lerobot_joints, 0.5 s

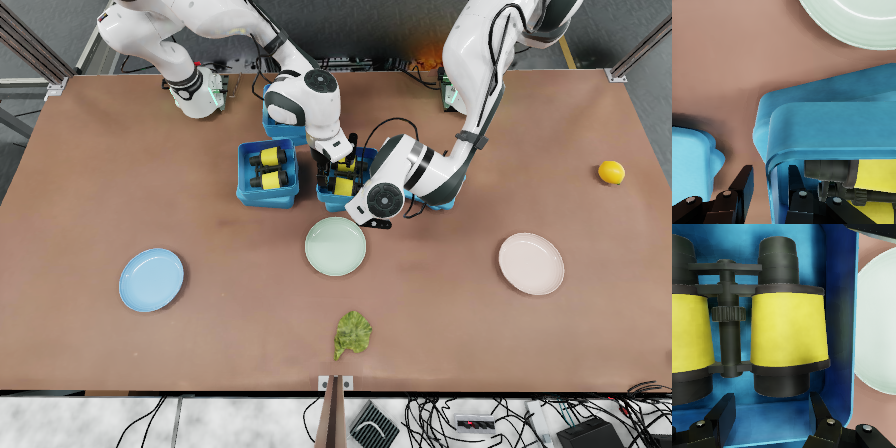R joints 39 25 16 -113 -21 139 -14, 376 -25 118, 15 -1 -99, 98 -11 15, 62. L joints -38 37 1 -87 -14 99 -24, 424 132 128, -48 6 -87, -13 -99 0, 30. Camera 823 19 936, -33 -1 -94, 0 100 -1
{"right_j1.pos": 38.9, "right_j2.pos": 24.7, "right_j3.pos": 15.6, "right_j4.pos": -113.0, "right_j5.pos": -20.6, "right_j6.pos": 139.3, "right_j7.pos": -13.8, "right_grip.pos": 69, "left_j1.pos": -38.0, "left_j2.pos": 37.5, "left_j3.pos": 0.7, "left_j4.pos": -87.2, "left_j5.pos": -14.1, "left_j6.pos": 98.5, "left_j7.pos": -24.1, "left_grip.pos": 34}

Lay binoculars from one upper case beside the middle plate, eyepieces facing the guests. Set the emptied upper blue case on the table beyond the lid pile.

{"right_j1.pos": 40.8, "right_j2.pos": 28.5, "right_j3.pos": 13.8, "right_j4.pos": -109.9, "right_j5.pos": -24.1, "right_j6.pos": 139.9, "right_j7.pos": -10.9, "right_grip.pos": 69, "left_j1.pos": -38.5, "left_j2.pos": 36.6, "left_j3.pos": 0.6, "left_j4.pos": -90.8, "left_j5.pos": -14.2, "left_j6.pos": 102.2, "left_j7.pos": -24.0, "left_grip.pos": 34}
